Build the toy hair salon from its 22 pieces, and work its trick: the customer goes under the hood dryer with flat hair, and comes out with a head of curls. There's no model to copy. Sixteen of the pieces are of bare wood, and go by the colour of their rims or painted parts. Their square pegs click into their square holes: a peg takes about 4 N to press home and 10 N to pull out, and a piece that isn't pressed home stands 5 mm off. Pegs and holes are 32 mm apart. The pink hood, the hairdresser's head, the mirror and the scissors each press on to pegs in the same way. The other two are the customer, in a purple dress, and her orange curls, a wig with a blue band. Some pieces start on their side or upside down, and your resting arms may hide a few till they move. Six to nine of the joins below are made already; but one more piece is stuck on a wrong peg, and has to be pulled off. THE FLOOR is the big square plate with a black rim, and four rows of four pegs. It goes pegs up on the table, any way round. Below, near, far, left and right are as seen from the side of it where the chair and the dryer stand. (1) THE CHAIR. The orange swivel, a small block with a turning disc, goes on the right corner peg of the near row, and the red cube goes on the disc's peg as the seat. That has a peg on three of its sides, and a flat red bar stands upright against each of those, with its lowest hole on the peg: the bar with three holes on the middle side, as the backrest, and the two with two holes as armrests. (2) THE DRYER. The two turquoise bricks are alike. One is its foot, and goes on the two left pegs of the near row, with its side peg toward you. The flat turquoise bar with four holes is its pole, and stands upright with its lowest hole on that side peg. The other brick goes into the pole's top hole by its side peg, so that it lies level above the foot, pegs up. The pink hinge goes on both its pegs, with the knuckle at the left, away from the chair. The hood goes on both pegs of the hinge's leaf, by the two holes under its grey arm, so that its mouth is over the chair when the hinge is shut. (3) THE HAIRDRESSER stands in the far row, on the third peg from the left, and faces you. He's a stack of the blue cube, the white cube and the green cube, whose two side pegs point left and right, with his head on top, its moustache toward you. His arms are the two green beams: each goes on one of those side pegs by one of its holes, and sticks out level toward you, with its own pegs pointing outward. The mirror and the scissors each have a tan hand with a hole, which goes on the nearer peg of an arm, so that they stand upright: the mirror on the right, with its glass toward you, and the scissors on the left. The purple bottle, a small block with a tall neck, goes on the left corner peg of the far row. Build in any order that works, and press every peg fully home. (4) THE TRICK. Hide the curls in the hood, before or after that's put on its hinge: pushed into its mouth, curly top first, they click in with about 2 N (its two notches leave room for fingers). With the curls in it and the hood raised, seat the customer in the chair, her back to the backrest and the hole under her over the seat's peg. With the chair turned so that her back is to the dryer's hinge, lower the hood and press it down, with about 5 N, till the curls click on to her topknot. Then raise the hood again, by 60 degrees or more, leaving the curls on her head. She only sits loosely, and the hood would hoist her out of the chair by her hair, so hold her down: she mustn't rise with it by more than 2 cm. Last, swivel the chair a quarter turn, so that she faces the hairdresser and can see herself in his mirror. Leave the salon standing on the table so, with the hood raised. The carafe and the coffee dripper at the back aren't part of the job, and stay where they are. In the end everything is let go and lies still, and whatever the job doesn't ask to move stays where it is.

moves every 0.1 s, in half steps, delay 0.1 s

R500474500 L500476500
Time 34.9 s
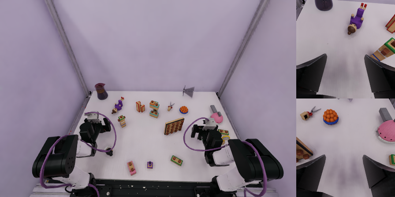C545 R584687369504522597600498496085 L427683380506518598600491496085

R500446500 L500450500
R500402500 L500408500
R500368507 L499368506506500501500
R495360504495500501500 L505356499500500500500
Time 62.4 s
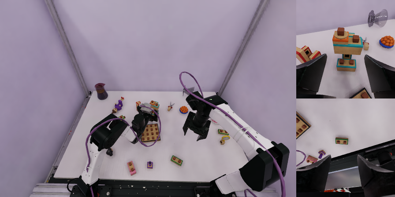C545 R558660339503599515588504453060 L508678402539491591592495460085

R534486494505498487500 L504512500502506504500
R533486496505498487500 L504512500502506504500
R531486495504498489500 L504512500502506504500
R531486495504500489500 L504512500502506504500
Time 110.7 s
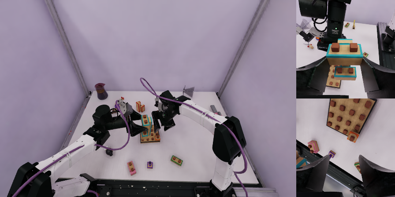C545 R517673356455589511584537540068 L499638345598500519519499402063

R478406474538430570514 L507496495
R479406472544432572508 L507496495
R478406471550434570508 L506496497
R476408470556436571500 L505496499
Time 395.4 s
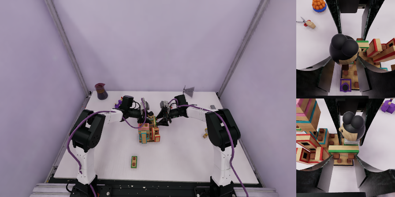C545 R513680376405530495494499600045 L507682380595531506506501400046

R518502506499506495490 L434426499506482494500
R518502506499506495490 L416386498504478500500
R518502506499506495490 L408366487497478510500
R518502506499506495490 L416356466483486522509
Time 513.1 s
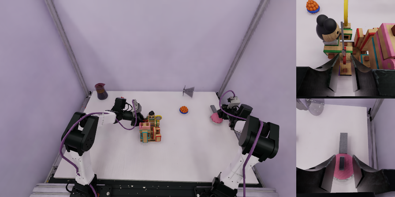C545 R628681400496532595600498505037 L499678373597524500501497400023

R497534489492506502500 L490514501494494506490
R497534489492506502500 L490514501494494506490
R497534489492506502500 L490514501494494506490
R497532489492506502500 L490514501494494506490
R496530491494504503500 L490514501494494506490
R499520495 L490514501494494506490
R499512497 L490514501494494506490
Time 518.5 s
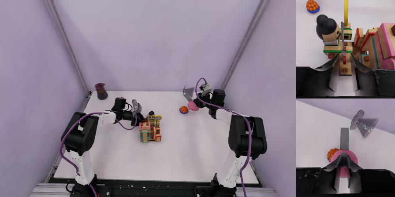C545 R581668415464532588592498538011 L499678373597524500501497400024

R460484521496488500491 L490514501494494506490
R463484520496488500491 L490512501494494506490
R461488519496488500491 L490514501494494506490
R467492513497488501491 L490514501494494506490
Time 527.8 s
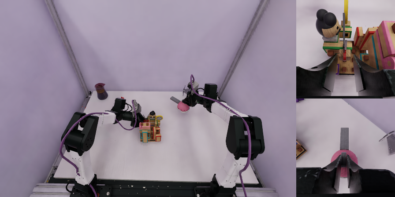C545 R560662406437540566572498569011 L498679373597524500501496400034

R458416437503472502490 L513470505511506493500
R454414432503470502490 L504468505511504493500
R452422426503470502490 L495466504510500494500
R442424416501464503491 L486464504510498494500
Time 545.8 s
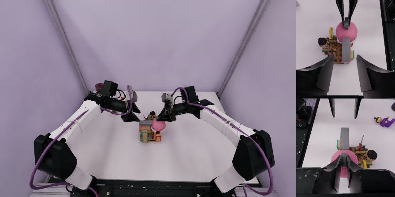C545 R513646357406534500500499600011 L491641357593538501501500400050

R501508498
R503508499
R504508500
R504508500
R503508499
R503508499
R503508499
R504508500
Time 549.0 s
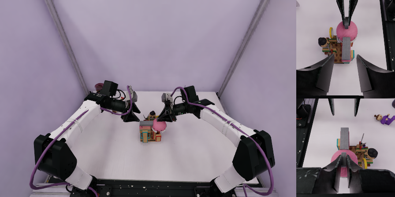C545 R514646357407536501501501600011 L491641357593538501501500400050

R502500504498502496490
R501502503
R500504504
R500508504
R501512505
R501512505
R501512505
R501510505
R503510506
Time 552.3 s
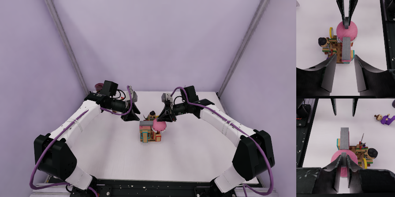C545 R513647357407536501501500600011 L491641357592539502502500400026

R493506496 L518544508499494530488
R493506496 L511538509499494525495
R493506496 L508530507500494521500
R493506496 L508522507500496516500
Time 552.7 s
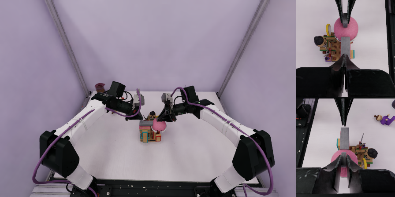C545 R513647357406535501501500600011 L495647357587549501501501400000

R493506496 L509518505501498514500
R493506496 L509516505499498513500
R494506494 L508516502498498511500
R494506494 L508512502499498509500
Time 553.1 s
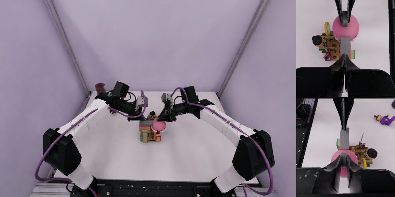C545 R513647357406535501501500600011 L497649357584554500500501400000

R494506494 L511512502499498509500
R494506494 L508510502500498507500
R494506494 L505506503499498506500
R494504494 L500504504
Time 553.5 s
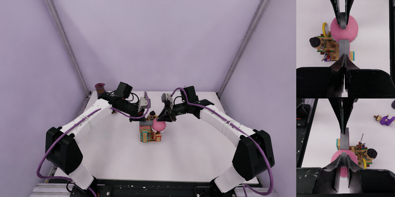C545 R513647357406535501501499600011 L498650356582557499499501400000

R496504495 L497502505
R498504496 L497502505
R498504496 L497502505
R498504496 L497502505
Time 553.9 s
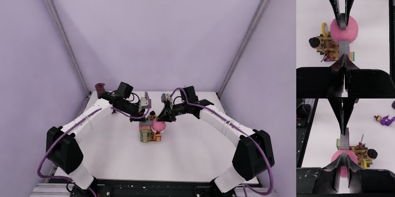C545 R513647357406535501501499600011 L499651356582557499498501400000

R498504496 L497502505
R498504496 L498502503
R498502496 L498502503
R498498496 L498502503
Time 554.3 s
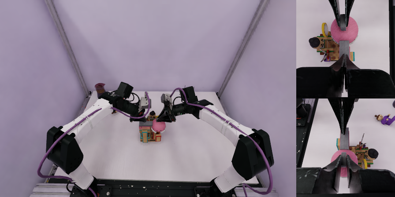C545 R513648357407536500500500600011 L499651356582557499498501400000

R498496496 L497502505
R498498496 L497502505
R498496496 L498502503
R498496496
R498498496
R498496496
R498496496
R498496496
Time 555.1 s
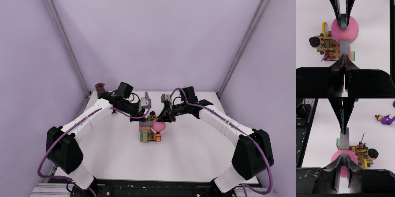C545 R513648357407536500500500600011 L498651356582558500499501400000

R498498496
R499496497
R498498496
R498498496
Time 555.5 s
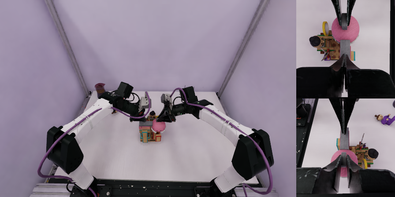C545 R513648357407536500500500600011 L498651357581558500500500400000

R499496497
R498498496
R498496496
R498496496 L497508501
R499496497 L495516501
R498498496 L495522501
R498498496 L496530500
R498496496 L490542497497498505500
R498498496 L486546496495496509500
R499496497 L483546497494496510500
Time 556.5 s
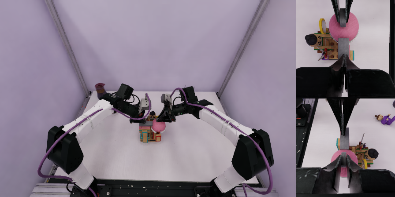C545 R513648357407536500501500600011 L498654356581559499500498400000

R498496496 L483544497494496510500
R498496496 L481550493492496514500
R498496496 L477556492490494517500
R498496496 L474562490489494519500
R498496496 L472566489486494520500
R498496496 L469570487485494522500
R498496496 L468576484483494525500
R498496496 L466578483482494524500
R498496496 L466578483482494524500
R498496496 L466578483482494524500
R498496496 L466578483482494524500
R498496496 L466578483482494524500
R498496496 L466578483482494524500
R498496496 L466578483482494524500
R498496496 L466578483482494524500
R498496496 L466578483482494524500
R500482500505496503490 L466578483482494524500
R503466506510498506490 L466578483482494524500
R504458509514498508491 L466578483482494524500
R504450514517498510491 L466578483482494524500
R505450512517498510521 L466578483482494524500
R505450512517498510521 L466578483482494524500
R505450512517498510519 L466578483482494524500
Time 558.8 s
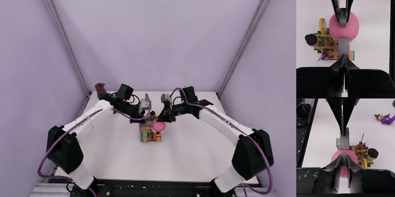C545 R513648357407536501501501600020 L498654356581559499500499400000

R505450512517498510500 L466576483482494524500
R503450511517498510500 L466576483482494524500
R501452510516498509500 L464576482482494524500
R501460505513498510500 L464576482482494524500
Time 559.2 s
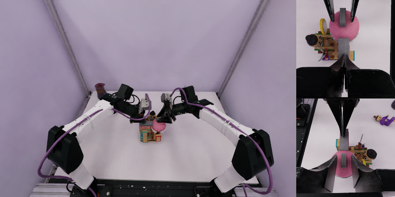C545 R513647358406535501501499600030 L498654356581559500500499400000

R501466503509498508512 L466576483482494524500
R502470501509498508512 L464578482482494524500
R510470499508498507509 L477548487488496516500
R517470498506498506500 L489518491494498506500
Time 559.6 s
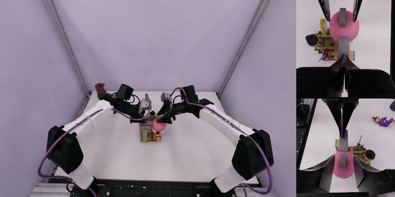C545 R513646358406535501501498600042 L498654357581559500500499400000

R530468496505498503500 L500490496501502498500
R539466492503500502500 L509464501506504490500
R550462489502502501500 L502456501508502491500
R557462485500506500500 L495452501505502491500
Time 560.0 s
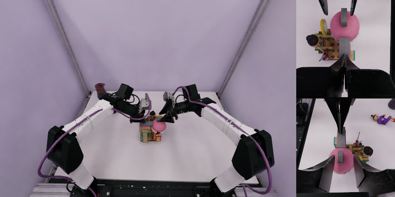C545 R516646359407536503502498600042 L498653357581558500500500400000

R565476484500522493500 L472456509504496493514
R566490482499538486500 L452458519503488495509
R573510482498556480500 L430478545507476495521
R579530490492572477500 L417492563513466494512
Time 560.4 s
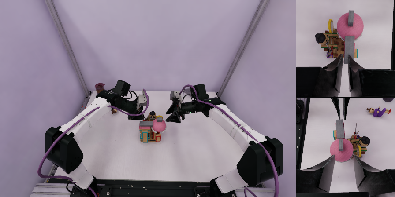C545 R525644357409540512512497599042 L495649360582558505505501400011

R588538507491582479500 L409508577521458491527
R590540520492590482500 L407520590526452492518
R595540523490594485500 L409530602532444493528
R596538521490596490500 L412534613536440493516
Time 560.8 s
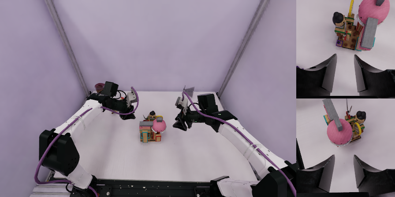C545 R537650353424552538544499590042 L481654370579556524526504404040

R596532521490596494500 L414542617542434492528
R599528520493596496500 L413542623546430492517
R601528517496598500500 L413540628551426488519
R602526515499598502500 L412534634553424484508
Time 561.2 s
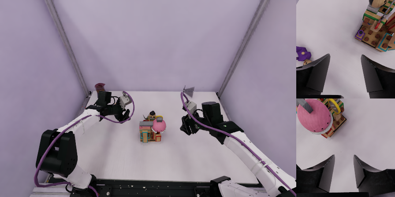C545 R549657353449561561577501564042 L468668382568553551554511416071

R605526514501596503500 L411532635544430484505
R607524515504596505500 L407536633532438484500
R607524515507592504500 L409526623518450485500
R605524514510588503500 L412518609505462487500
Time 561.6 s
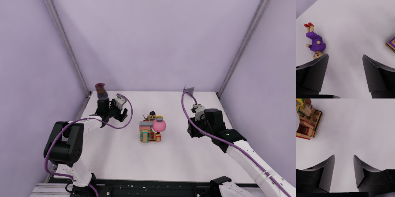C545 R562663351477564573596501529042 L457681398550545574577516438077

R605520514511582502500 L422504600497472489500
R602518515512576503500 L429498591489480491500
R595516515511570502500 L439514566480486491500
R589516514512564500500 L445532547473490491500
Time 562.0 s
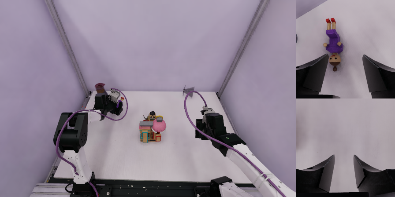C545 R576669351505566575600500494042 L445684414541545580586510450077

R578512513512556500500 L467548529474496492500
R572516511510550499500 L483552522479498493500
R561514510510544499500 L500544516487500495500
R554510510510538499500 L507532516494502494500
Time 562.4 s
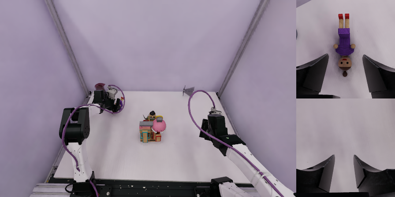C545 R586672351522565572596499471042 L440691421538553575588502453077

R541504510510528499500 L506512513
R529500510510522499500 L506496510
R520496509510516499500 L507488508506502497500
R516498509508512498500 L505486507506502497500
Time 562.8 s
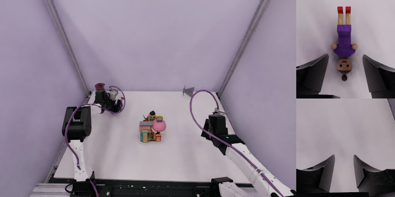C545 R590674352529565570593499462042 L440696422539556573589500454077

R517498507508510498500 L505486507505504499500
R514498508508510498500 L505486507507504500500
R514498508506510497500 L505486507507504500500
R515498506506510497500 L506486506507504500500
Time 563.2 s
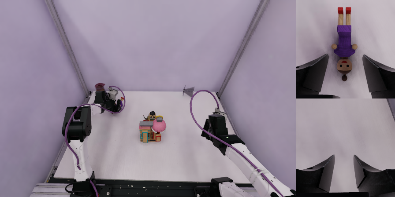C545 R590674352530564571592500462042 L440696422539556573589499454077

R515498506508510498500 L506486506507504500500
R514496508508510498500 L506488506505504499500
R514496508508510498500 L506488506505504499500
R514496508508510498500 L506488506505504499500
R514496508508510498500 L506486506507504500500
R514496508508510498500 L505486507507504500500
R514496508508510498500 L505488507505504499500
R514496508508510498500 L503488506505502499500
R514496508508510498500 L503488506507502500500
R510496506505508499500 L504490505505502499500
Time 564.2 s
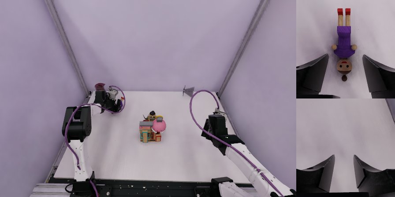C545 R590674352531564571592499461042 L440695422539555573589499453077

R510498506505506499500 L504490505505502499500
R510498503505506499500 L504490505505502499500
R509498505505506499500 L504490505505502499500
R510498503504506498500 L504490505505502499500
R510498503505506499500 L504490505
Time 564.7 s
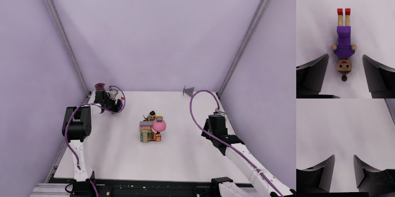C545 R590674352531563571592500460042 L440695422539555573588499453077

R510498503504506500500 L502492504
R510498503504506500500 L501492503
R509498505504506500500 L501496503
R507498504504506500500 L500498500
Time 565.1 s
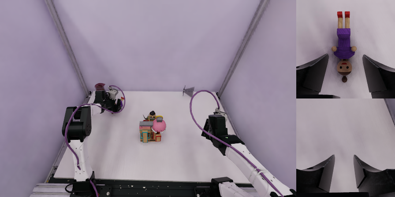C545 R591674352531563571592499460042 L440694423540554574588500453077

R507498504504506500500
R507498504504506500500
R507496504504506498500 L501508505
R507496504504504498500 L503516511
R507498504 L504518514
R507498504 L503524515499498502500
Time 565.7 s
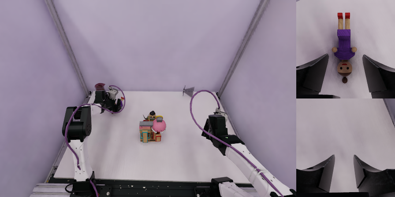C545 R591673352532563571591499459042 L440695423540553574588500453077

R505498503 L503518515
R505498503 L502514517
R505498503 L501508519
R505498503 L501510519
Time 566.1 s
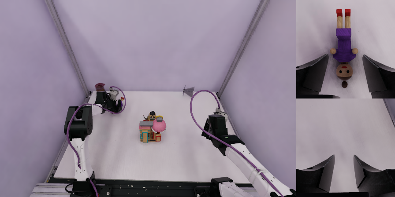C545 R591673352532563571591500459042 L441698424541554574588499452077

R505500503 L499512518
R505500503 L498510515
R505500503 L495508513
R504500500 L494504510
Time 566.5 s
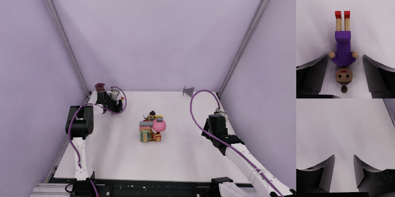C545 R591673352532562571591500459042 L442700425541554574588499452077

R504500500 L492502509
R504500500 L492502509
R504500500 L492502509
R504500500 L492502509
R504500500 L492502509
R504500500 L492502509
L492502509
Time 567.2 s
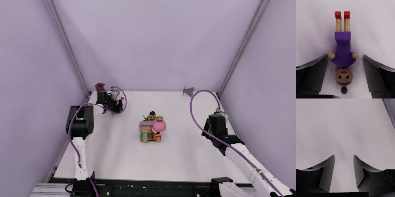C545 R591673353533562571591500459042 L442700426541554574588499452077

L492504507
L493504508
L494504503
L496502502
